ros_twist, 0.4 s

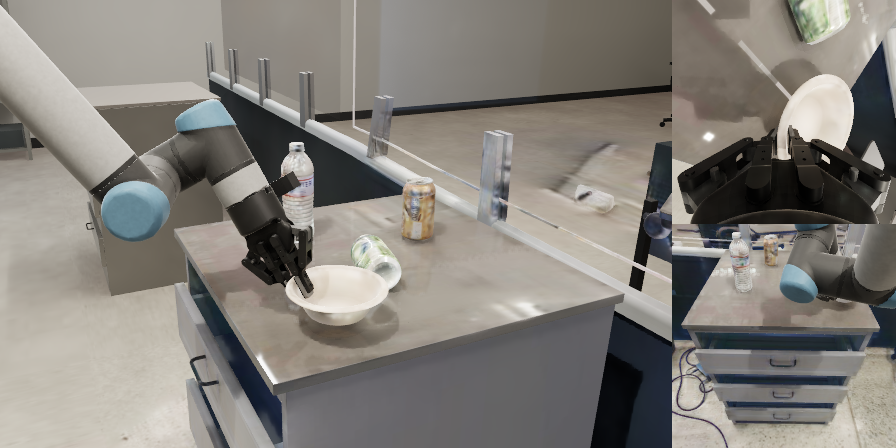R 646 -189 58, 34 -40 -85, 55 -64 53, 9. Camera 296 -971 476, 44 83 -35, 89 -46 0

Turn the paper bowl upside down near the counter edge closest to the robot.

twist: {linear: {x: 0.001, y: -0.001, z: 0.002}, angular: {x: 0.00, y: 0.00, z: 0.00}}
gripper: {position: 0.009}
